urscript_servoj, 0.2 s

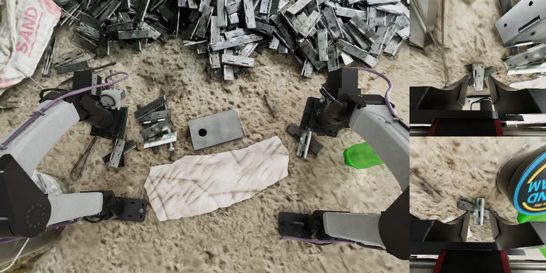R joints 3 93 58 -40 6 14, 299 -305 47, 26 -9 -96, -22 -98 3, 50. L joints 7 87 51 -48 2 10, 231 337 42, 12 -3 -99, -6 -100 2, 51. Camera 57 -3 716, 28 6 -96, 8 -100 -4
servoj([0.0471, 1.6153, 1.0089, -0.6982, 0.1015, 0.2469]) # right
rq_move(109) # right
servoj([0.1213, 1.5120, 0.8921, -0.8363, 0.0384, 0.1759]) # left
rq_move(105) # left

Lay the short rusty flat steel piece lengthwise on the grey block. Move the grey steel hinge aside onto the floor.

servoj([0.1583, 1.7573, 1.3582, -0.9726, 0.0013, 0.0522]) # right
rq_move(150) # right
servoj([0.0679, 1.5425, 1.1598, -1.1152, 0.1619, 0.4691]) # left
